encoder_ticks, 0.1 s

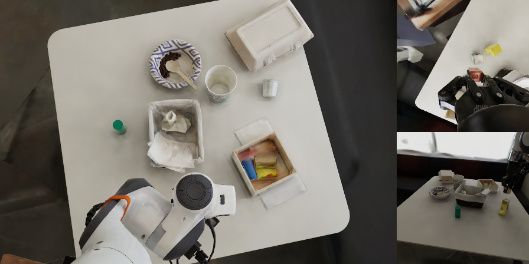R joints -8 -4 -21 -158 -5 155 5, 344 -183 107, 0 -1 -100, 50 86 -1, 31. Camera 249 -211 1311, 23 6 -97, 25 -97 0
1955,2006,1815,248,1994,3814,2107,31

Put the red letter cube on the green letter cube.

1972,1974,1814,218,1979,3810,2034,16
